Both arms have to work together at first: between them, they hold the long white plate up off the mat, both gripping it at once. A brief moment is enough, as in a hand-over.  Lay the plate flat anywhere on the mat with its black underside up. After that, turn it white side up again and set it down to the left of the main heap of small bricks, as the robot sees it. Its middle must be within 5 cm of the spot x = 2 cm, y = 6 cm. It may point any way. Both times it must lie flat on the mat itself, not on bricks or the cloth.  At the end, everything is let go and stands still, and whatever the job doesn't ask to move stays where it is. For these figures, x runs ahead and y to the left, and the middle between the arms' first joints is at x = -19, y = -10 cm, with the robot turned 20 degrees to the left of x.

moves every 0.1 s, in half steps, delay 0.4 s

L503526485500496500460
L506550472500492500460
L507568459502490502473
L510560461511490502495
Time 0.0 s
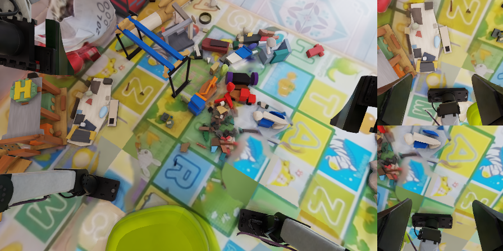C574 R591598282507589545599501483087 L419598315513589544597497477087

L509554467516488500500
L504536483516488500500
L504542489515488501500
L505552493513488501500
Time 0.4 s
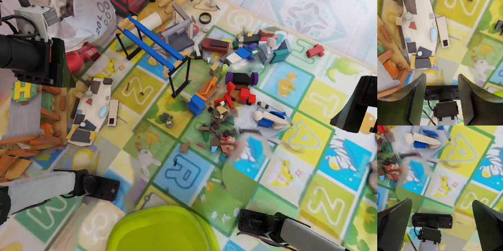C574 R591598282507589545599501483087 L420610310512592538598496479045

L506568482510488500500
L504548489510490500500
L503546495513488501500
L504552501515488501500
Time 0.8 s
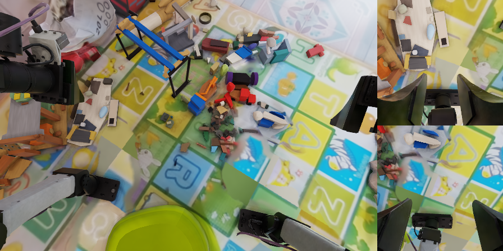C574 R591598282507589545599501483087 L422619304510590541598497482044

L507570494513488501500
L504550499510488500500
L503548512512488499500
L502554520514488499500
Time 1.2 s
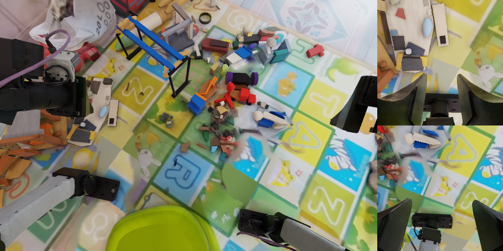C574 R591598282507589545599501483087 L423631301509590542599498485044

L502566516513488501500
L504554516513490501500
L502536528515490501500
L501526533514490499500
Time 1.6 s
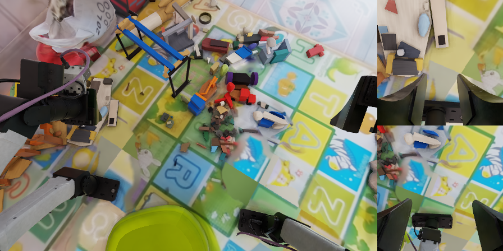C574 R591598282507589545599501483087 L424642299507591542599498488044

L499524531512492499500
L499524523508492500500
L498522519506492501500
L498518517506492501500
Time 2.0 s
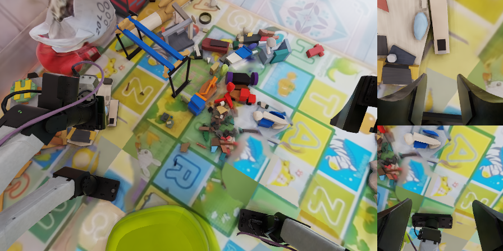C574 R591598282507589545599501483087 L424653299505590543600499491044

L497518515504494501500
L497518513502494502500
L496518511502494502500
L496514509502494502500
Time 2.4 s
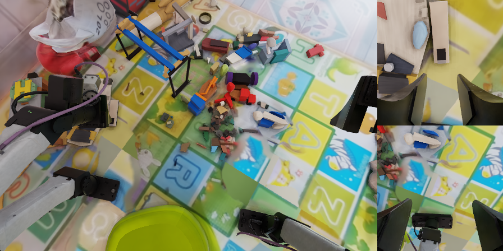C574 R591598282507589545599501483087 L425656302505589546600499493044

L495508505502494502500
L497504503
L496504501
L496504501
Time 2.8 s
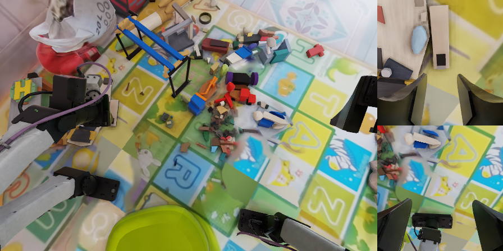C574 R591598282507589545599501483087 L425659303504589546600499494044

L496504499
L496504499
L498504498
hold
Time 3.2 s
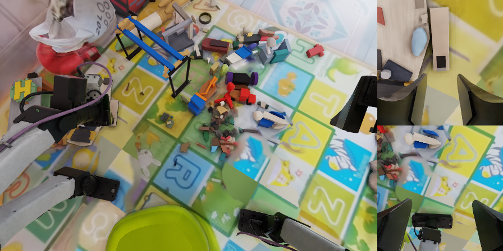C574 R591598282507589545599501483087 L425659304504588547600498495044

hold
hold
hold
L502520500
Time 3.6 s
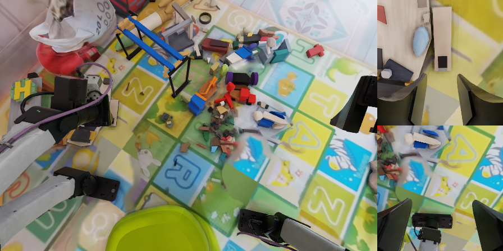C574 R591598282507589545599501483087 L424660304502588547600499497044

L502536500
L502536500
L503530505
L503520514506500499500
L503522512
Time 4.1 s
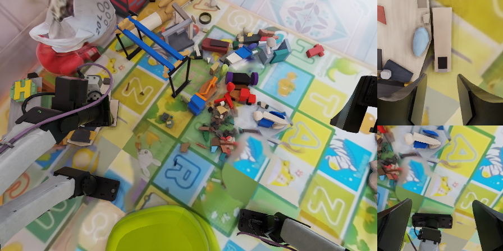C574 R591598282507589545599501483087 L424661304502588547600499497044

L502520510
L502516510
L502514510
L502514508
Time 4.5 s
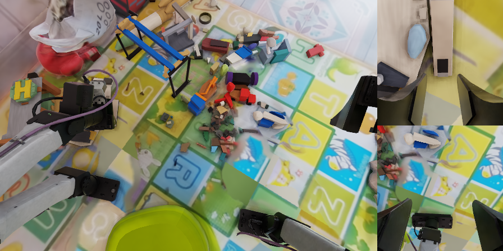C574 R591598282507589545599501483087 L424667303502589546600500496044

L501514506
L501510506
L501504506
L501500506
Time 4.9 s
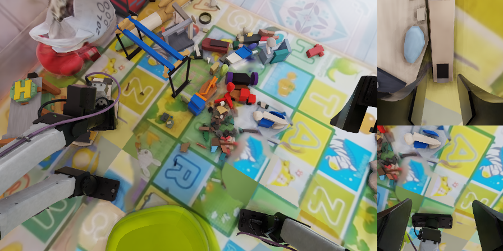C574 R591598282507589545599501483087 L424671303502589546600499497044

hold
hold
hold
hold
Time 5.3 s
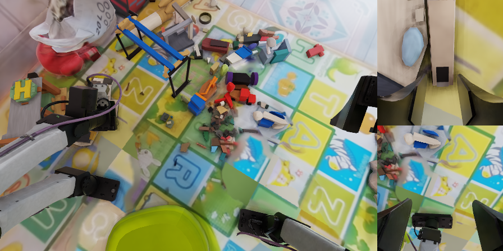C574 R591598282507589545599501483087 L424672304502588547600499497044

L500500500500500500493
L500500500500500500493
L500500500500502500486
L500500500500502500486
L500500500500500500486
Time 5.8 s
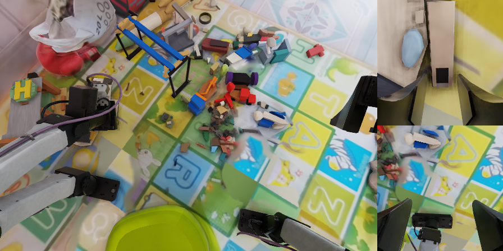C574 R591598282507589545599501483087 L425672304502588547600499497042

L500500500500500500486
L500500500500500500493
L500500500500500500493
R482508500503500514493 L504470499500500500493
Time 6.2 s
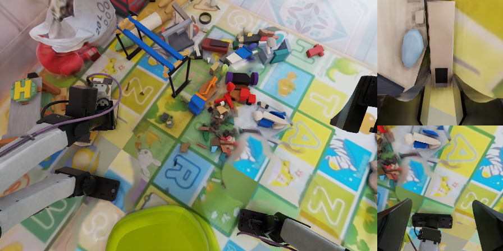C574 R591598282507589545599501483087 L425672304502588547600499497030

R466514502506502527493 L508442500
R466512502506500525495 L508442500
R446508504513502530500 L509424504
R430508506518504535500 L506420501
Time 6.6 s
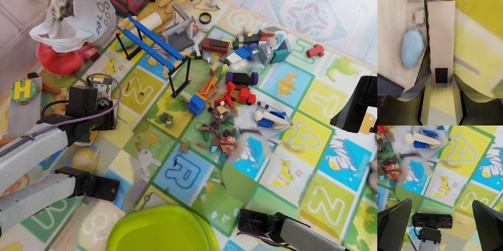C574 R590598281506589545599501483086 L425672304502588547600499496030

R437504504517502529500 L503434497
R430502510518502533500 L508432490496500484490
R420504516521502536500 L512434479493504469490
R431504512517502531500 L514442480493504471490
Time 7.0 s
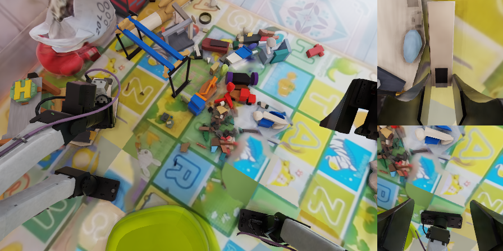C574 R585604281495590543597513482080 L426666304503588547600499495030

R427502512518502533500 L528436479496508462490
R422500518521502536500 L543434472492516457490
R433500513517500531500 L536442478494514462490
R427500514518502535500 L544438478497514458490
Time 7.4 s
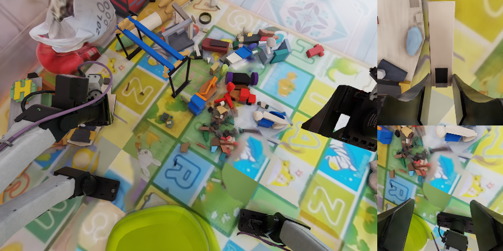C574 R576608280483587545594529481080 L426658304507588546600493497030

R422498518521502538500 L555438471495516452490
R431496514518500533500 L548444475497514460490
R427494514519502537500 L554440477498514455490
R420494520521502540500 L564438475497514451490
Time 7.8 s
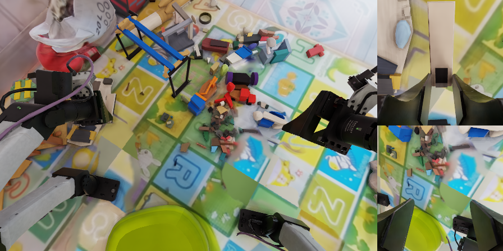C574 R566612281471583548588542480080 L430653302523588543597477497030

R433494513518502533500 L553444480499510457490
R428490516519502537500 L561440478498510453490
R423488524521502540500 L568436476496510448490
R434490517520500532500 L559444478498508455490
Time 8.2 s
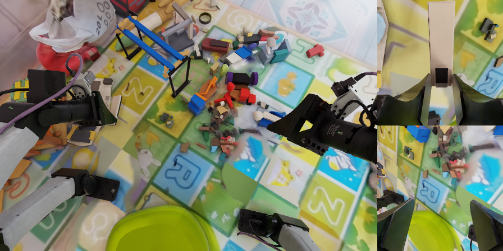C574 R557616281460576552581556480080 L436649298540584538591460494030

R430486518519500537500 L564444475497508451490
R425482523523502540500 L572446473496510448490
R436482517520502534500 L560456476496508456490
R430480516521502538500 L566456475495510452490
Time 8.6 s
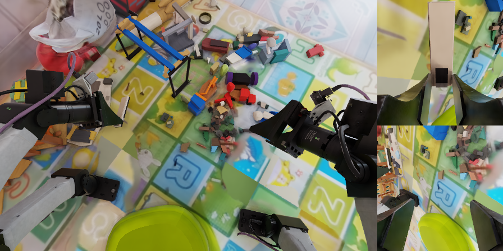C574 R546621281450567554571568480080 L443645296556576534582444492030

R425476523524504542500 L572452475496510446490
R437476518522500534500 L563456478498510453490
R433474521523502538500 L565450479497510451490
R429466529528506541500 L572444482498510447490
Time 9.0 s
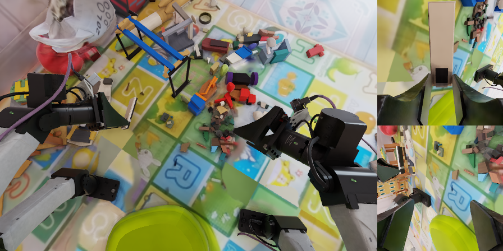C574 R537626281442558557559578481080 L450641293569566531571430493030

R439472522524504534500 L558450483500510455490
R438470526523506538500 L562448482499510451490
R437466537526510541500 L564442485500510447490
R447472530522510534500 L556448483502510452490
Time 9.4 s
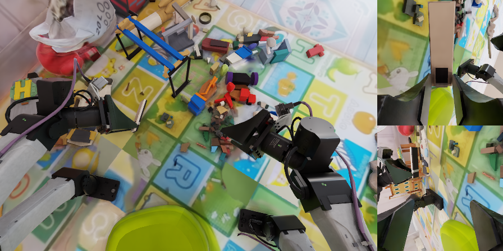C574 R527629281434547559546587483080 L459640290580553526556417495030

R447468526522510534500 L554442484504510454490
R454450533526512535500 L549438491506508456490
R451458529526510533500 L547446489505510458490
R463460525521510530500 L539452489504508464490
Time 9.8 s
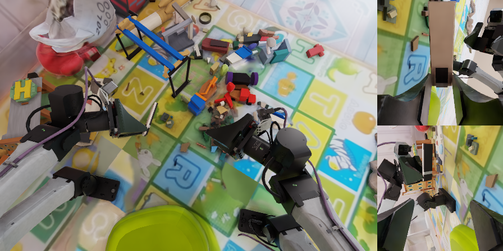C574 R516633281427535559533593485080 L468639287590538522540408499030

R471452525523510530500 L532452495507506466490
R477448524523510528500 L527452494509506467490
R478454519522508526500 L522458497508506472490
R481458515519508522500 L518460498509504475490
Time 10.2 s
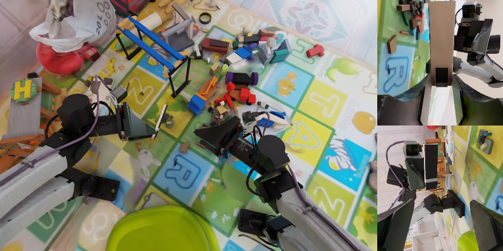C574 R508635282424525560522597487080 L475637285595523520524403501030

R483460514517508523500 L518460498511504477490
R484462512517506521500 L517464494509502477490
R484464512515506521500 L515470495507502478490
R490466509514506517500 L510470498508500482490
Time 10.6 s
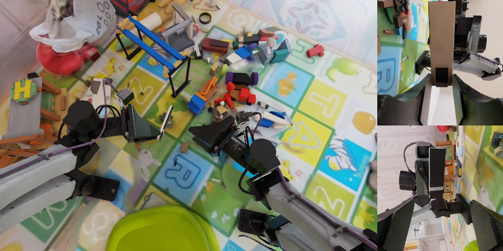C574 R503635284424516563513599490080 L480635284598513517512401503029

R495464507513506513500 L506468501509500486490
R499466506513506511500 L502468502512500489490
R501472506510504510500 L502476500508500492490
R501476504510504508500 L500482500507500494490
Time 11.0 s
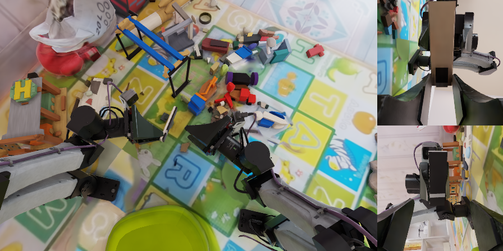C574 R500634285424510564506599492080 L482634282599506515505400504029

R501480504510504506500 L500486500505500495490
R501482504507504505500 L500490500
R500488502505502503500 L500492500
R500494502
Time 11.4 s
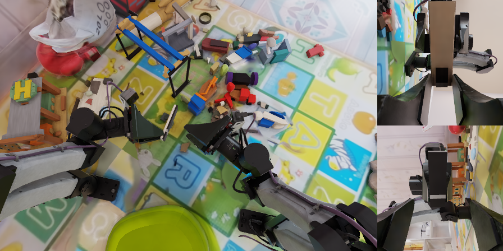C574 R500632285424506565503600494080 L483632283599502515501400501029

hold
hold
hold
hold
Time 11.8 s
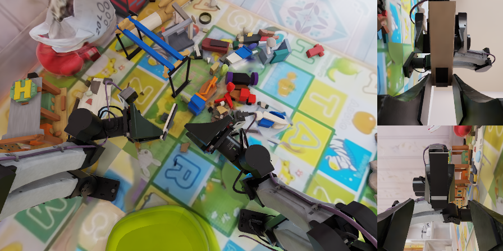C574 R500630286425502566501600498080 L483630283599499515499400499029

R478498511
R461492519502500500500
R458488522
R462482531
R471486535
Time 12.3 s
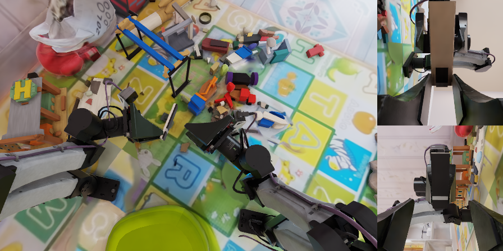C574 R500630286425502566501600498080 L483630283599499515499400499029

R473492535
R476494530
R479494525
R481494523
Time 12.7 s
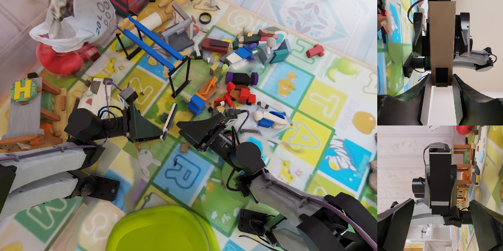C574 R494630288424501565501600499080 L483630283599499515499400499029

R481494523
R482496520
R484498520
R484500518
